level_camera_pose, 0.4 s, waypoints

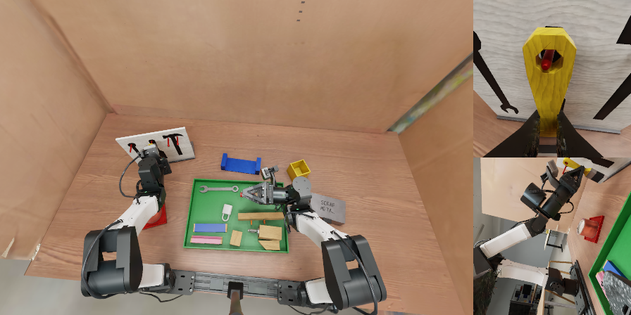R 36 667 227, -100 1 5, 2 97 25, 96. L -326 732 404, -29 41 87, 95 1 31, 16. Camera 881, 1 87 48, 100 -1 0
R509667307400501505502597525096 L418683351471541587595501531016

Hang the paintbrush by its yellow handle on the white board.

R509667307400501505502597525097 L417684354471541586595501532000
